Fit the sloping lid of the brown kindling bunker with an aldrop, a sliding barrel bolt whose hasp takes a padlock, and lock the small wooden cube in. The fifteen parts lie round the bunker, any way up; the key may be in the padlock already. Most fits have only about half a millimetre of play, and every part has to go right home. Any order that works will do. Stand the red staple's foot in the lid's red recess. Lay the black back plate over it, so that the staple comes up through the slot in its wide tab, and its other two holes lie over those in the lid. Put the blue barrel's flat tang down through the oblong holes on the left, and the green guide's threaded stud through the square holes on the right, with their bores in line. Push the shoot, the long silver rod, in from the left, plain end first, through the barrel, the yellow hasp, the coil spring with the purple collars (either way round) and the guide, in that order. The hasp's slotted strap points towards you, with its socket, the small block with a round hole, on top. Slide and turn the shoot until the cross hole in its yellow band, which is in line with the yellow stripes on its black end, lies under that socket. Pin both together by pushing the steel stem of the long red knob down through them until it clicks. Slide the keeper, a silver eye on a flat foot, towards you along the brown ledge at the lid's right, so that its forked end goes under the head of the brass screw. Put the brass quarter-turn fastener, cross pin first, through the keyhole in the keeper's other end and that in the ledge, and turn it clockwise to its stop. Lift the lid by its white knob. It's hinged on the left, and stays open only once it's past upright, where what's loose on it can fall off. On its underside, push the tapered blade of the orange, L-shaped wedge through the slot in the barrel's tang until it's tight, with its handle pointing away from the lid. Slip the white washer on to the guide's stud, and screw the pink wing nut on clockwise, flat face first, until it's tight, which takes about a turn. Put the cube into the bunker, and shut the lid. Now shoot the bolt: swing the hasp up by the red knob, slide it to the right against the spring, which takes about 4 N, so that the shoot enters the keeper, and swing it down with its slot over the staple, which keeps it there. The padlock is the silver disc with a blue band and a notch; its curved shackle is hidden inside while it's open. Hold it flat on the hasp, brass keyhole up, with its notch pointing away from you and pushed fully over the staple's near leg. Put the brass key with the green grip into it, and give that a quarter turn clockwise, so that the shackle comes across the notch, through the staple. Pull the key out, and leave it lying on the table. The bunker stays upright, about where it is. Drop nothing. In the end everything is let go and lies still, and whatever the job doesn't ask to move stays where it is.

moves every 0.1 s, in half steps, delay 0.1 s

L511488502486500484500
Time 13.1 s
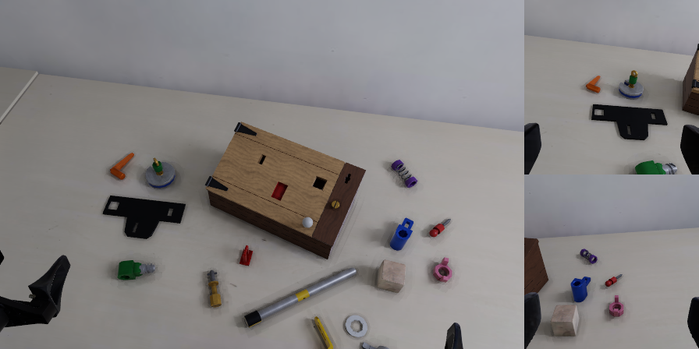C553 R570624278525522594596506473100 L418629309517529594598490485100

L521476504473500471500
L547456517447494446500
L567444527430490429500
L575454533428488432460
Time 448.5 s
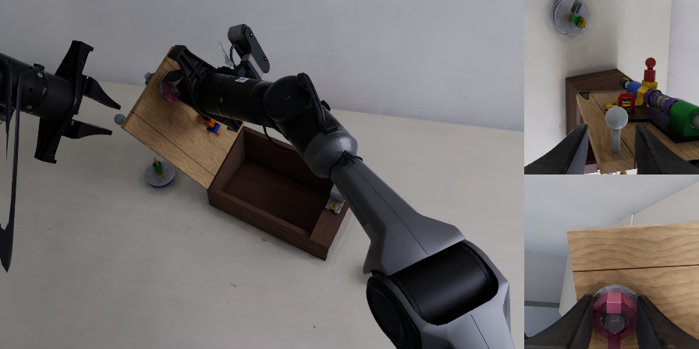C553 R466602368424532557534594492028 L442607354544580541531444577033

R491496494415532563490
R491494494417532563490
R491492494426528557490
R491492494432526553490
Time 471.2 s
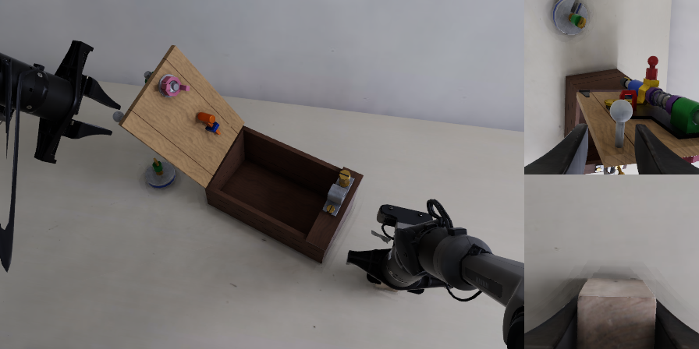C553 R556670317507597522596499472038 L442607354544580541531444577033

hold
hold
hold
hold
R500470498
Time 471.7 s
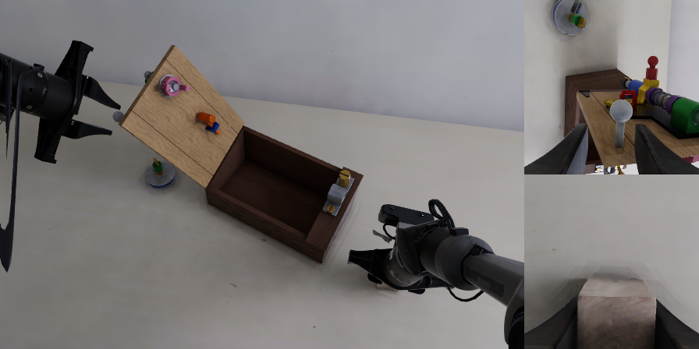C553 R556670317507597522596499472038 L442607354544580541531444577033

R500442498
R488394521510496500490
R480356549523494501490
R463336575535490501490
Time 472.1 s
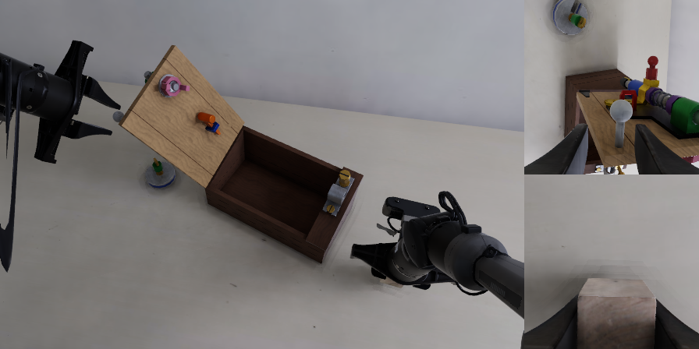C553 R556658319506597525596501472038 L442607354544580541531444577033

R451330586539486502490
R429344589533480503490
R415356592527476502490
R388390596515470501490
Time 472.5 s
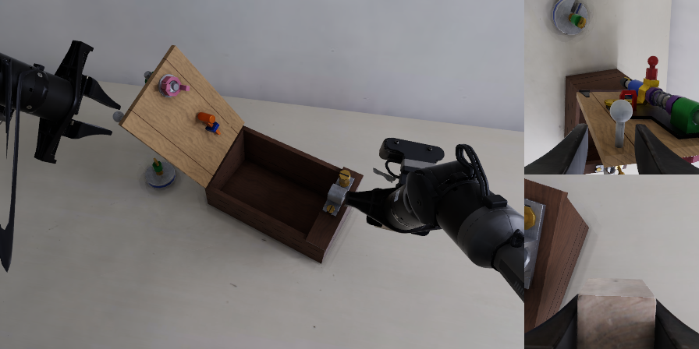C553 R547633334502590544598507482038 L442607354544580541531444577033

R367426596502466498490
R353484587489462494490
R348522573482462494490
R363572556476468491490
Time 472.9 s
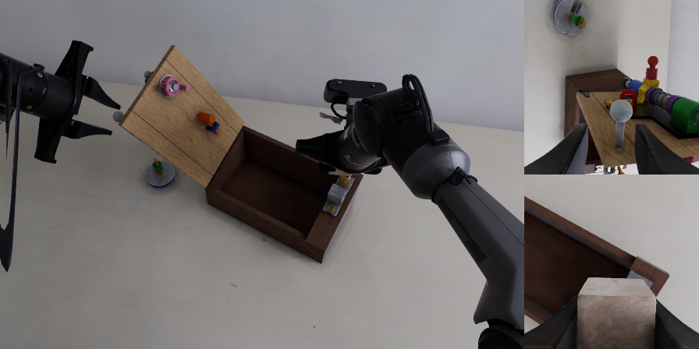C553 R525628351495590542600505501038 L442607354544580541531444577033

R376604541473472489490
R407622524473478489490
R429628513476484491490
R456608505482490494490
